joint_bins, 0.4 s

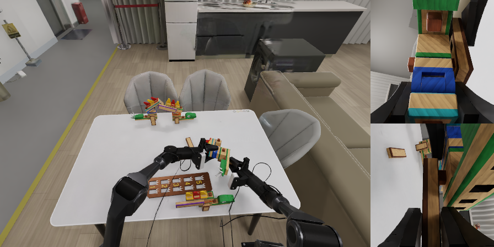R joints -11 81 -22 -50 -51 -46, 348 -222 186, 87 45 -23, 32 -15 94, 16. L joints -31 123 -93 81 -50 8, 391 -145 217, 14 -97 -19, -33 13 -93, 31. Camera -68 23 907, 69 -3 -72, -5 -100 0

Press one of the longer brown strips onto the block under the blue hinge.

127 127 127 126 129 131 0 128 128 129 128 128 129 0
